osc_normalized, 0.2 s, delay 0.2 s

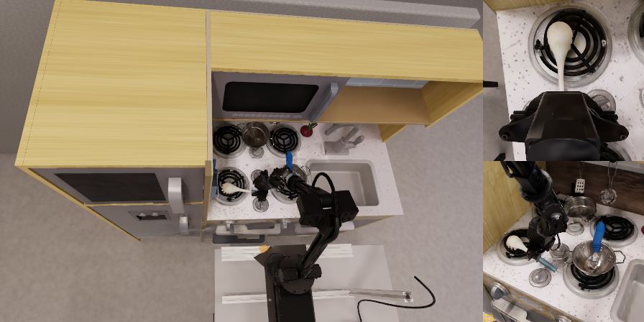R 259 67 113, 7 35 -94, 99 -15 2, 32. Camera -1 250 1005, 37 -14 -92, -5 -99 13

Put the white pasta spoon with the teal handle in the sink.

[-0.006, 0.017, -0.042, -0.001, 0.004, 0.000, 0.02]
